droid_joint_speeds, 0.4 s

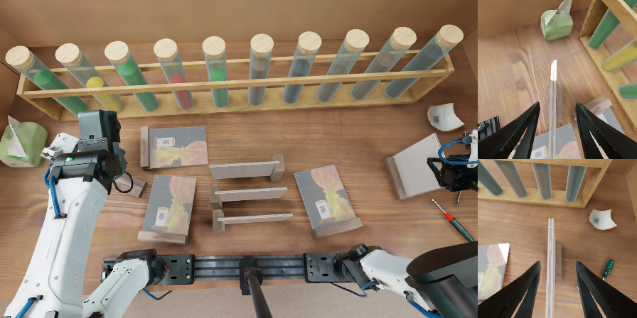R joints -58 85 63 -49 -35 -60, 245 -470 178, 63 7 -77, 12 -99 2, 51. L joints 5 70 52 -51 -34 -56, 247 368 180, 24 58 -78, 93 -37 1, 51. Camera 62 27 786, 31 -1 -95, -2 -100 0

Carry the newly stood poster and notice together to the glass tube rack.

[0.00, -0.01, -0.01, 0.01, 0.00, 0.01, 1.00, 0.00, 0.01, 0.01, -0.01, -0.01, -0.01, 1.00]
